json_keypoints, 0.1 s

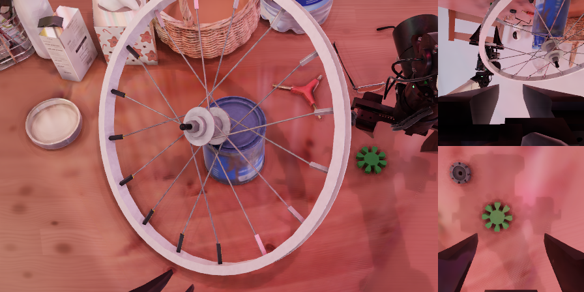R 423 -261 94, 13 -1 -99, -35 -94 -4, 73. L 174 63 206, 80 -60 -9, 59 80 -10, 31. Camera -7 -15 844, 50 4 -87, -1 -100 -5
{"right": {"points": [407.1, -259.6, 213.1, 439.1, -217.2, 95.9, 406.5, -304.0, 92.3]}, "left": {"points": [78.1, 134.7, 216.2, 188.5, 83.0, 203.3, 158.5, 42.5, 208.6]}}

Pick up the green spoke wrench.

{"right": {"points": [427.0, -249.1, 191.6, 447.8, -207.0, 71.9, 412.2, -292.1, 71.3]}, "left": {"points": [78.4, 120.5, 215.9, 187.2, 64.5, 208.7, 155.8, 25.4, 213.3]}}
